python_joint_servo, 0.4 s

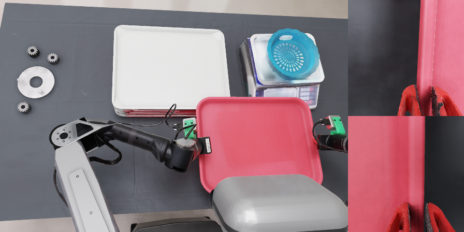R joints 30 89 -41 -23 -72 55, 306 -435 173, 28 -1 -96, -3 -100 0, 9. L joints -25 154 -39 42 79 -118, 318 4 168, 28 -45 -85, -1 -89 46, 9. Camera 183 206 1010, 27 -14 -95, -7 -99 13
right.servo_j([0.523, 1.557, -0.717, -0.397, -1.253, 0.953])
right.gripper.move(0.009)
left.servo_j([-0.442, 2.691, -0.688, 0.740, 1.377, -2.061])
left.gripper.move(0.009)

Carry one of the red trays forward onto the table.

right.servo_j([0.480, 1.478, -0.708, -0.406, -1.204, 0.899])
right.gripper.move(0.000)
left.servo_j([-0.404, 2.764, -0.667, 0.777, 1.446, -2.114])
left.gripper.move(0.000)
